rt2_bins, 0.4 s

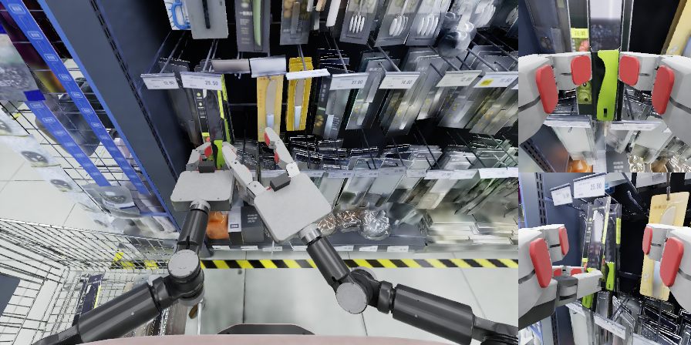R 550 44 992, 84 50 18, 51 -86 1, 106. L 649 151 883, 98 -1 -20, -1 -100 0, 22. Base. Camera 80 2 1440, 64 2 -77, 1 -100 -2

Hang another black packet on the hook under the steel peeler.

0 128 128 128 128 128 128 0 163 129 126 126 129 129 205 128 128 128
